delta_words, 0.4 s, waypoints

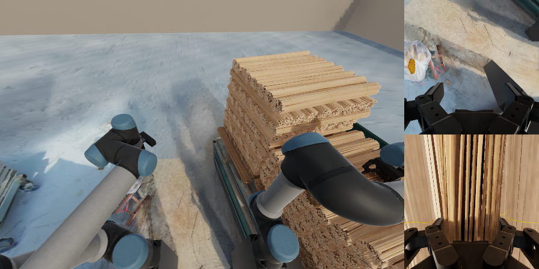R 790 668 335, 0 100 0, -23 0 97, 67. L -293 654 412, -2 100 -2, 77 0 -64, 85. Camera 1697, 0 72 69, 100 0 0

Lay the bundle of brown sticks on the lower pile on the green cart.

R right 3 down 2 tipaway 0 close 34
